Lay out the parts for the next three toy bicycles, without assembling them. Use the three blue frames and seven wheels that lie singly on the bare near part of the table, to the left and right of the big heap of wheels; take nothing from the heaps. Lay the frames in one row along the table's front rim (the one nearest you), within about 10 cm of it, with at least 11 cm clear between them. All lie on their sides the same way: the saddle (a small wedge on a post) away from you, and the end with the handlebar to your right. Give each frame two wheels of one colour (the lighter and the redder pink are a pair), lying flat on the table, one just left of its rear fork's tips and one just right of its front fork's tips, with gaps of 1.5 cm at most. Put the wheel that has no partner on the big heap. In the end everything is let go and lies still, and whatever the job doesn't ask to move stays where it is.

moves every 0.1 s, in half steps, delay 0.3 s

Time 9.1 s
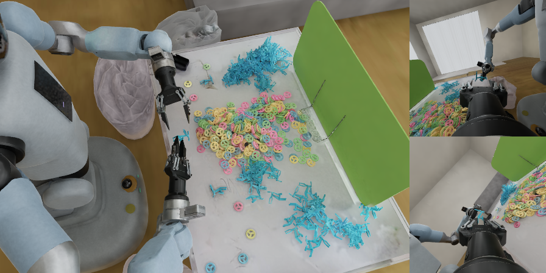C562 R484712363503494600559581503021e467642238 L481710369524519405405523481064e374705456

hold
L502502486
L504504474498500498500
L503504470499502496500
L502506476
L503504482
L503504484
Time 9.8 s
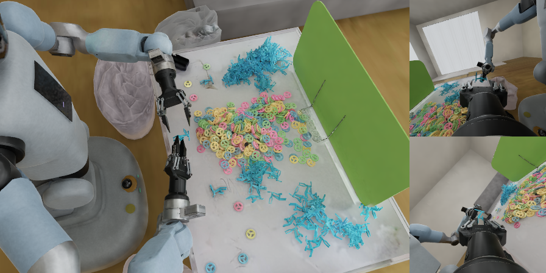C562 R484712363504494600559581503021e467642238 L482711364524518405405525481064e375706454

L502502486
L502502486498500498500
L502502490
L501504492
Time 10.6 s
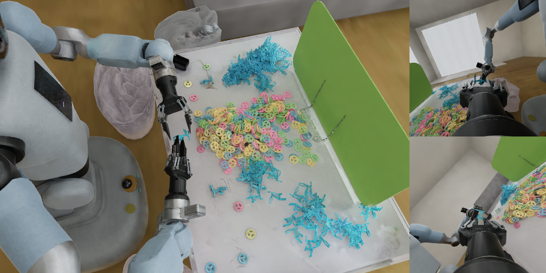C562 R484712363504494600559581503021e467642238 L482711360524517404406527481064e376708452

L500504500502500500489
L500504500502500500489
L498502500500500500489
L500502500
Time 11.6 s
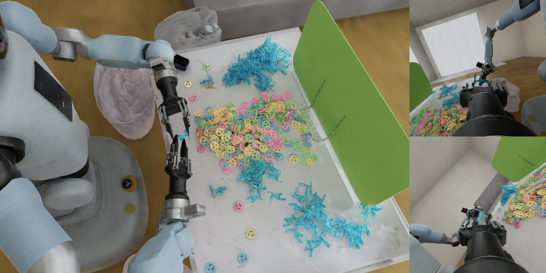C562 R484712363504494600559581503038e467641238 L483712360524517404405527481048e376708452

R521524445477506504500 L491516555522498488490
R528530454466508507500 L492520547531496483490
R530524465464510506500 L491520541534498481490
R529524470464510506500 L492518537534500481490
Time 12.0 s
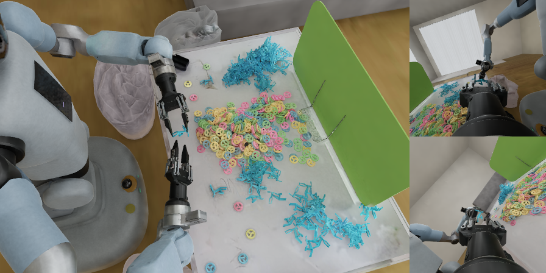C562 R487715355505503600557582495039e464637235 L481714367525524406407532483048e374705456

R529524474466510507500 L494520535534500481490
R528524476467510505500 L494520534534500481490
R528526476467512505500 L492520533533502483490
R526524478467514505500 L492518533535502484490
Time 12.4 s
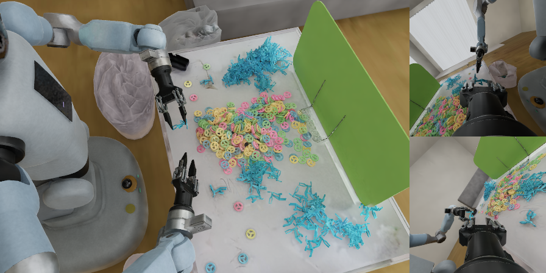C562 R493721349512529595552580469039e457628229 L480720375530543415412546492048e370699462

R524522480467514505500 L495518532535504484490
R521520481467514505500 L493518529535504484490e490482512
R521520481467516503500e494486499 L493518529535504486490e492484511
R519520483467516503500e503486505 L493516527533506485490
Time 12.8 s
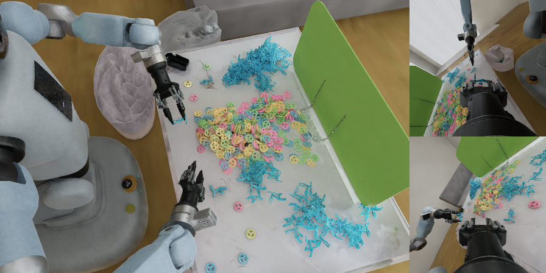C562 R500727344520552583545571445039e453623227 L479726383535560428418557506048e367694466

R518516487469516503500 L493516527535506486490
R518516489469514501500 L494516523535506486490
R516516489470516499500 L494514521535508488490
R516518489468518497500 L494514521534508490490
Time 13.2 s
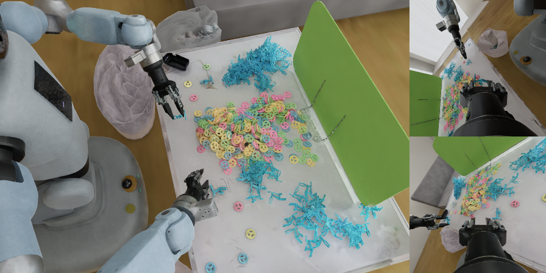C562 R505733339528571565535556425039e454619229 L479731390540572444424561524048e366690469

R512516492468518497500 L496512522536508490490
R509518493470518497500 L494512521537508488490
R507518493470518497500 L497510520536508490490
R508518491470518497500 L493512517536508492490
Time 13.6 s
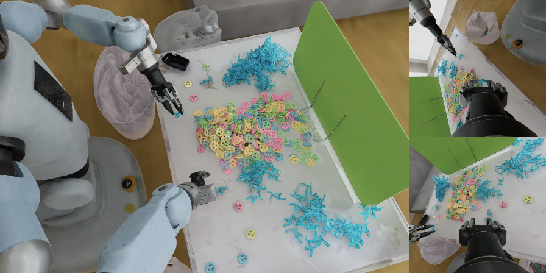C562 R510736335537583542524536410039e462614238 L478735397544581462431558543048e367688471

R507516493470518495500e553510568 L498508514534510492490
R507518493471520493500e553522570 L496510512534510492490
R505518497471520491500 L498512510536510494490
R505516497471520491500 L497516504535510496490
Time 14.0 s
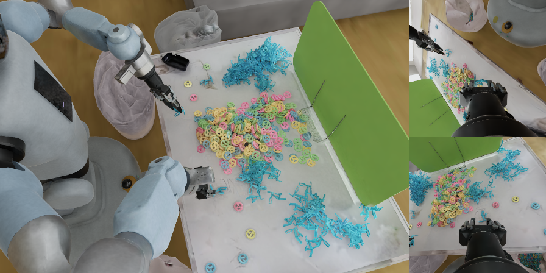C562 R513739332544588517511514402039e474611253 L477738402548586482437548561048e371688471

R502510500485510495500e528532539 L500516500536510494490
R501504504e506536491 L499518496535510496490e549516488
R497504495 L497518493535512498490e555516485
L501516496537510498490
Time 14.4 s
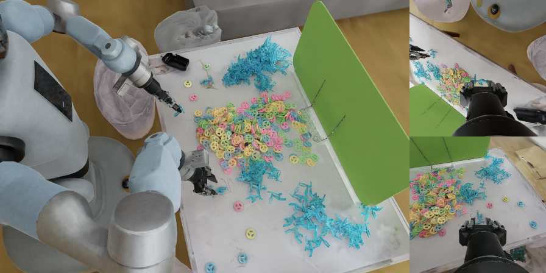C562 R514742332550586496499496400039e482615265 L477742406551586506443529577048e379692469

L499522496522506500490
Re499524484 L503520496510504500490e517506493
Re497528481 L504516503506502499490e501510492
R498504500 L498514498
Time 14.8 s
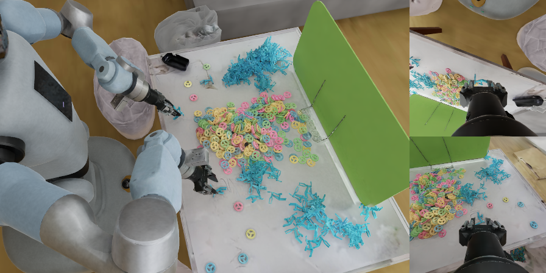C562 R514742331550586496499496400039e482619263 L477745406553583519448513585048e387694467

L498514500
L500514498
Re498522488 L500512500
Re496524485 L500510500e507492507
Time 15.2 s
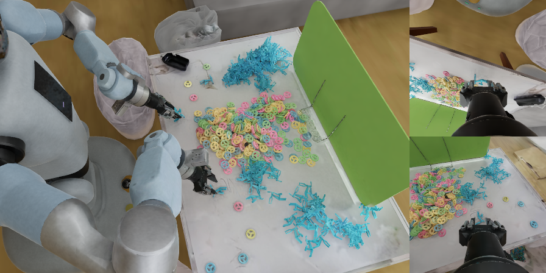C562 R513742331550587496499497400039e482621262 L477748406554582521449512585048e388694466

L500508500e509490508
L502502502500500500517
L502500502500500500517
L504500503500498500514
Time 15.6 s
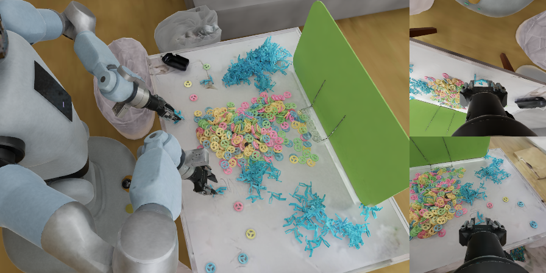C562 R514742331550587496499496400039e481623260 L477750406553582521449512585048e388694466

hold
hold
hold
hold
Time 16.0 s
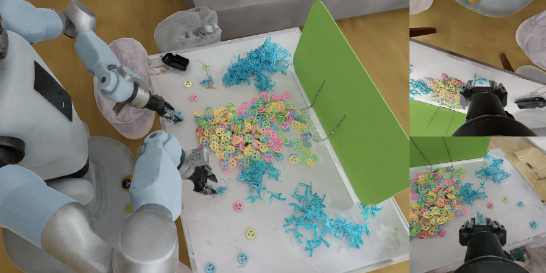C562 R514742331550587496499496400039e481623260 L477750406553582521449511585063e389694467

R506512499
R510522500498502500500
R512524500
R511520498
R509516497e502520498
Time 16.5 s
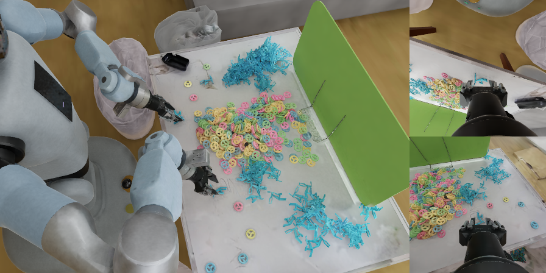C562 R515744331550587496498496400039e482624260 L477750406553582521448512585063e389694467

R504516499500502500500e500522498
R504514499
R506510499
R506506501
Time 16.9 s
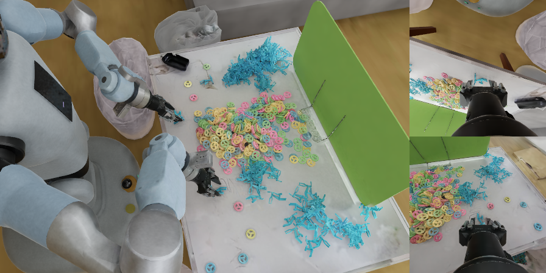C562 R517748331550587495497495400039e483627262 L477750406553582521448512585063e389694467

R504506501
R504506503
R502506502500500500470
R500504502500500500470
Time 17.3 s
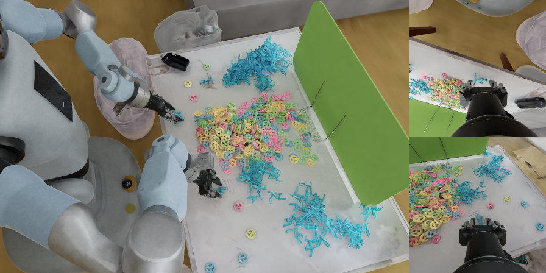C562 R518749331550586495497496400039e483629262 L477750406553582521448512585063e389694467

R500502502500500500478
R500500502500500500487
R500500500500500500487
R500500500500500500487e499508496
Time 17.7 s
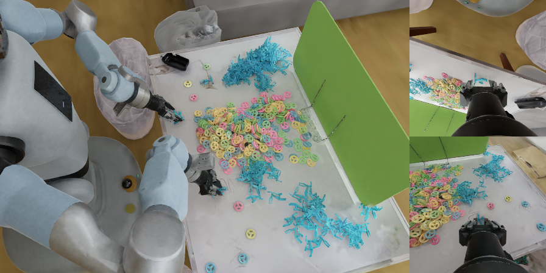C562 R518750331550586494497496400023e483629262 L477750406553582521448512585063e389694467

hold
R498476500500494502490 L488470500497502495500
R496452497502488500490 L478440500493502493500
R495444495506478499490 L495434517488504488500
R487456492506470501490 L519442534487506484500
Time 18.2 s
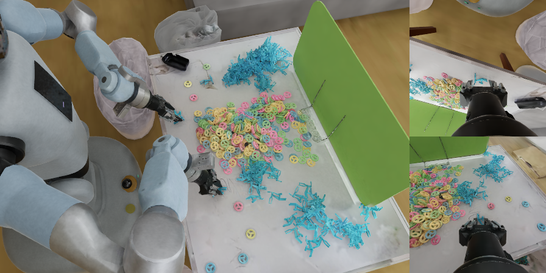C562 R517749331549587495498495400023e481628259 L476748406554582521448512585063e387691469

R488472488504478501490 L519462542492504487500
R488480490504474499490 L521478542489504484476
R482484487506464499490 L528488549483506481476
R479488480504462499490 L529496568485504481483
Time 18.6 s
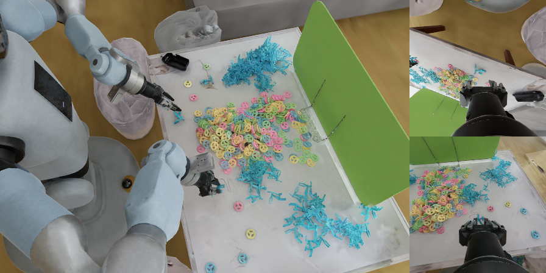C562 R516740330549587508517500402023e473623247 L479737411563577510454526585060e377677477

R479490480505464497490 L531502566485504483500
R479492482503464496490 L528506562483504483500
R479496478500464498490 L528506564483504483500
R483496481501462496490e438514449 L525510559480504488500
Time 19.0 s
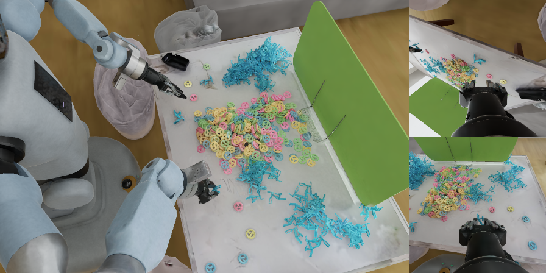C562 R512737328546586523541502409023e464621237 L485735420573569498462542583041e367663483

R485498479501462494490e439518453 L525510557479504492500
R485500479501464496490 L523510555487504508500
R485500479499464496490 L522512552494502523500
R489500480497464493490 L531498546502500525500
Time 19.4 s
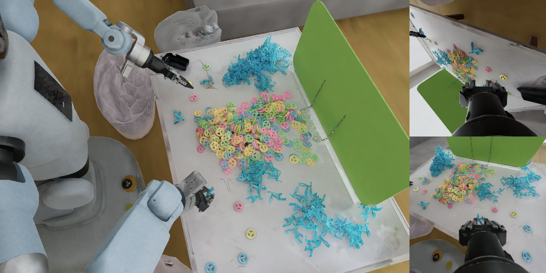C562 R508737325540584537565502424023e452623227 L492735429579559485471559576041e363653485

R489502480497464493490 L530498541506498523500
R491502480497464495490 L525502533506498523500
R493502481497466495490 L525504531508500524500
R497506483495464495490 L522508526508500526500
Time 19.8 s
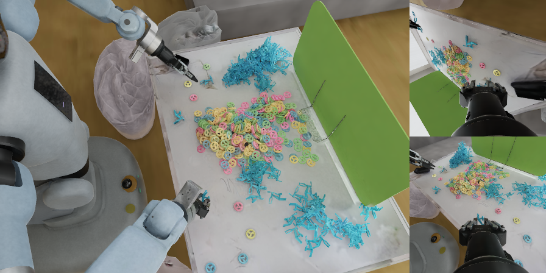C562 R504737323531583546584499446023e444624222 L495738438566573484460552575041e366655485

R496510485497464495490e518476513 L520508526508498524500
R502514488495464495490e531470521 L517510521510498524500
R502516488494464497490 L513514516510498526500
R503516494494462499490 L511506506506500515500
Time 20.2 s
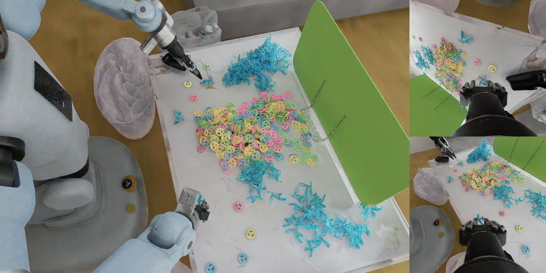C562 R500738320519584551595496470023e444622222 L497740443551585489451540578041e375664483

R505518493494462499490 L508498503
R507518495494462499490
R507518495494462499490
R509520495496476499490
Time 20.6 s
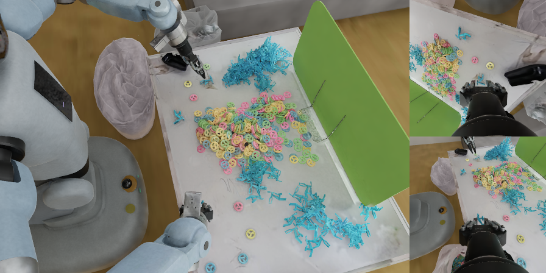C562 R499741320505585552600495498023e452617228 L499742445541591494446530579041e384669482

R509520495498490500490
R503518496500494500490
R502514500
R502512500
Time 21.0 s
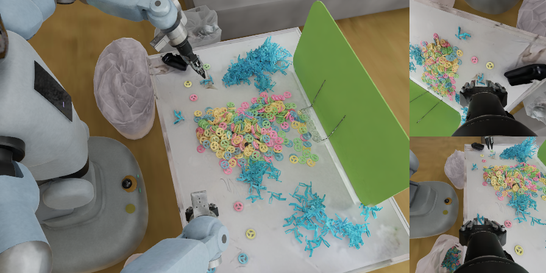C562 R500745319496587550599496516023e460615234 L499742445541591493446530579041e384669482

R504512503
R504510503
R504508501 Le501488504
R504508501 Le501486506
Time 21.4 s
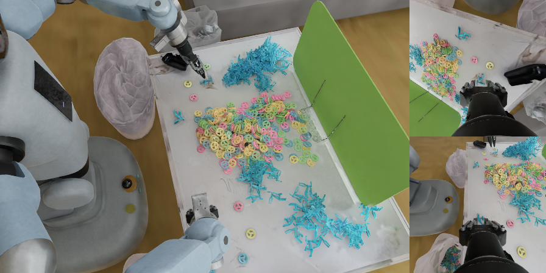C562 R500748319495586550598496518023e461616236 L499742445541591494446530579041e384669482

R504504501500500498517
R504502503500500498517
R504500503500500500514
R502500502500500500505
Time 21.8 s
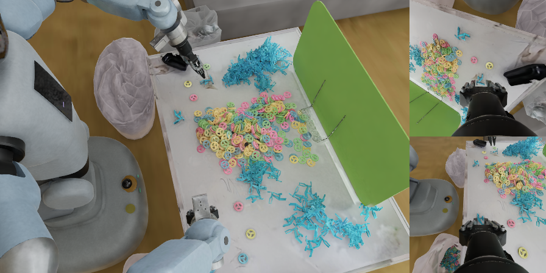C562 R500749318495586550598496518024e462617236 L499742446541591494446530579041e384668482

hold
hold
hold
hold
